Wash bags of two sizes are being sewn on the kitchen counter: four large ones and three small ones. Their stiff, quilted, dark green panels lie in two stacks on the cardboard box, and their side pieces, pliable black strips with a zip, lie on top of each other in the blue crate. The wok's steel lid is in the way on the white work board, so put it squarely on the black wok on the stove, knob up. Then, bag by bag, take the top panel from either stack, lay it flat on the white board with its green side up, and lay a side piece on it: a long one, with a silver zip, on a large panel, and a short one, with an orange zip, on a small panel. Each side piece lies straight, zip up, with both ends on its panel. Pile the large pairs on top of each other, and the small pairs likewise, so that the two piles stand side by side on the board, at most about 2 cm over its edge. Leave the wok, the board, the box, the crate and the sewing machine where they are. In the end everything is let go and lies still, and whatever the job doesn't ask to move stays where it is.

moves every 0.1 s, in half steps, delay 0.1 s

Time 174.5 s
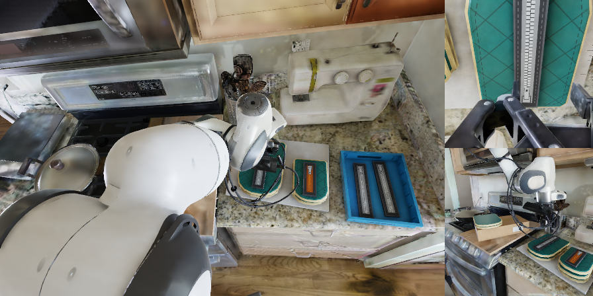C555 R499677365501597523404495527060e456552260

R328416471504518528500
R324432469502518525500
R322450468497516521492
R322460468495516518492
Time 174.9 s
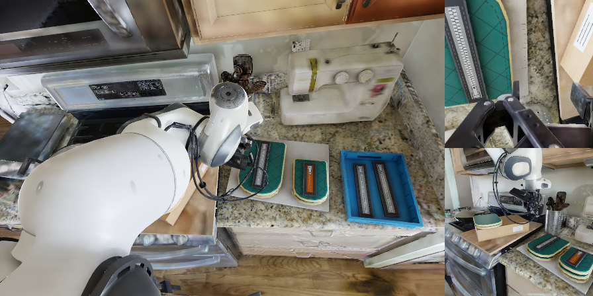C555 R475664364489596527407480532059e448546249

R323470470492514513490
R324478472489514509495
R324484472488514508490
R328488474486514504494
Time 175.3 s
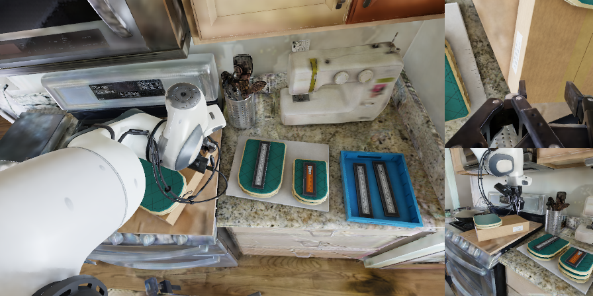C555 R447659362483595526410475536047e442544242

R332492473487512502489
R336494476486512500494
R337494477484512498491
R339494481484512498495
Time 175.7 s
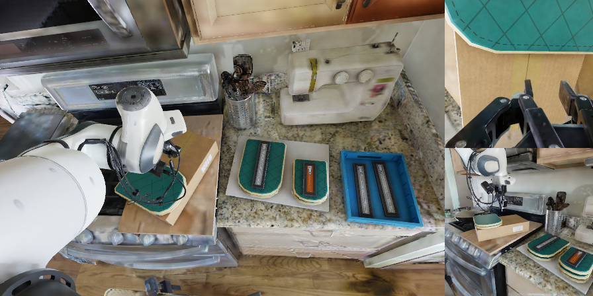C555 R419658360481596522412473540035e438543240

R339494488486512497493
R336500494486512497500
R351508499484510498500
R364516503484510498500
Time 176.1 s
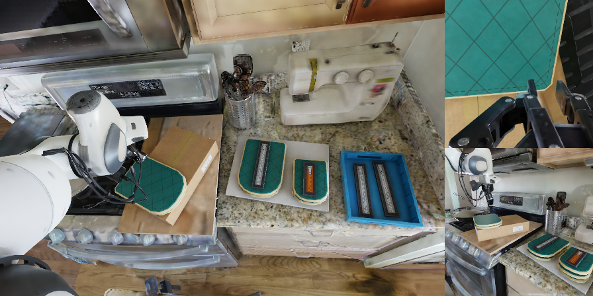C555 R394657356481597518414475544028e434544241

R400518508486510497500
R428516514488510496500
R461512513492508495500
R483508514494506494500
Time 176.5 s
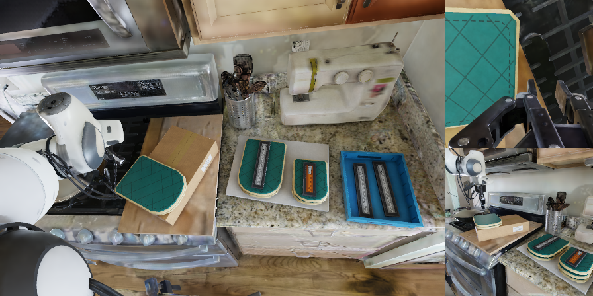C555 R378659355481597514415476547028e432546247

R495504510495506496500
R500502507497506495500
R502502506497504495500
R501502504496504493500
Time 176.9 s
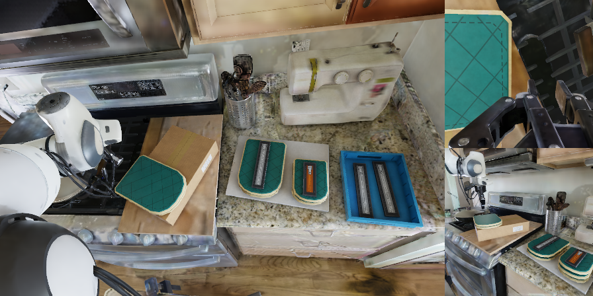C555 R376659356481597514415477548028e432546249

R501502504497504495500
R499502506
R499502503
hold
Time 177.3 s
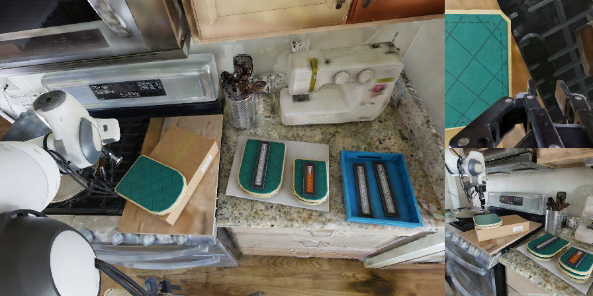C555 R376659356483598513415479549028e432547250

hold
hold
hold
hold
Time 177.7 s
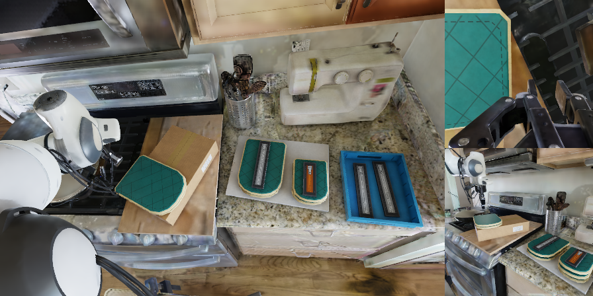C555 R376660357483598512416479550028e432547251

hold
R498514501
R497530502
R495550503
R493566507
R493564507
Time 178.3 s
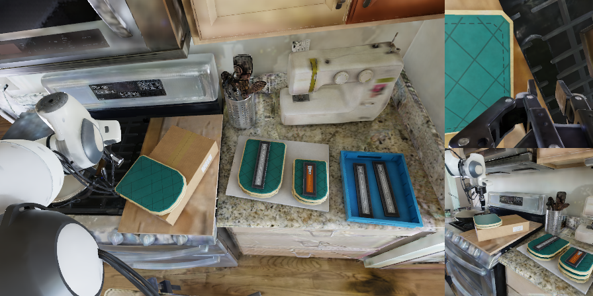C555 R376663356484598511415481549028e432548252

R494558506
R506538498
R518520491
R531508482
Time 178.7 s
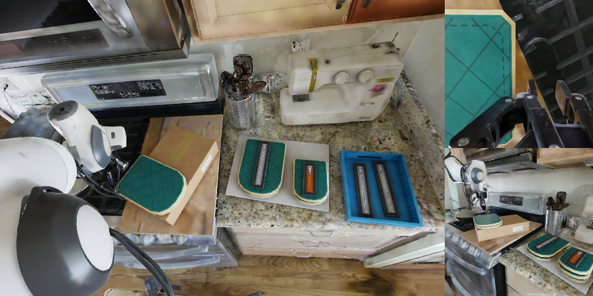C555 R376671357484598510415481550028e432550257

R541500475
R549496468
R553494463
R553494463
